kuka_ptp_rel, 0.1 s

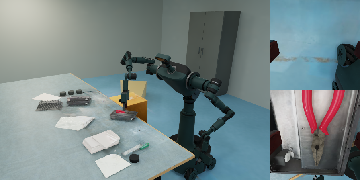R joints 57 89 144 71 111 -52 -73, 746 -122 71, 12 11 -99, -69 -70 -17, 86. L joints -82 -91 105 -104 19 45 -22, 306 402 -404, 12 0 -99, 3 -100 1, 86. Base. Camera 1586 1260 826, -53 -77 -34, -82 57 0

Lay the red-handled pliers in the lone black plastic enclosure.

R: PTP_REL {A1 0.71, A2 0.05, A3 -0.09, A4 0.01, A5 0.48, A6 -0.90, A7 -0.06}
R: GRIP(85.3)
